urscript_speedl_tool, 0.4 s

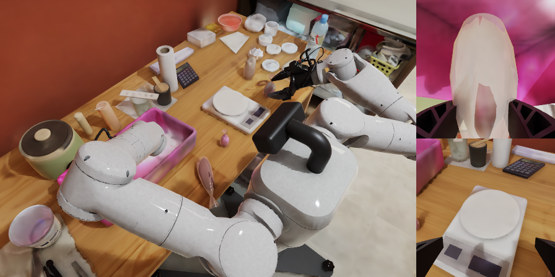R 258 683 746, -77 58 26, 30 -2 95, 89. L -393 745 437, -82 58 1, -1 0 -100, 41. Camera 868, 0 81 59, 100 0 0

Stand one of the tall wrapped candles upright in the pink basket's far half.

speedl(in_tool([0.000, 0.000, 0.000, 0.00, 0.00, 0.00]), a=5) # right
rq_move(1) # right
speedl(in_tool([0.037, 0.001, 0.027, 0.00, 0.00, 0.00]), a=5) # left
rq_move(168) # left
